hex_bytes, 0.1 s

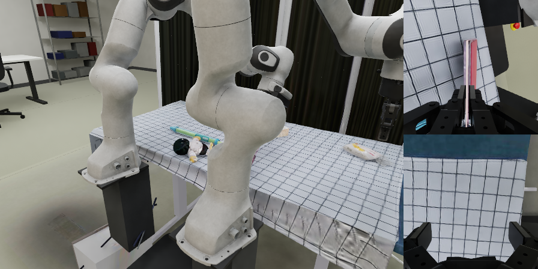R 518 285 679, 0 100 0, -58 0 -81, 85. L 189 377 911, -39 85 -34, -69 -52 -51, 4. Camera 520, 0 39 92, 100 0 0

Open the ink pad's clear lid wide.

8008008008008008000008087BB82E7EC8027FBFFF
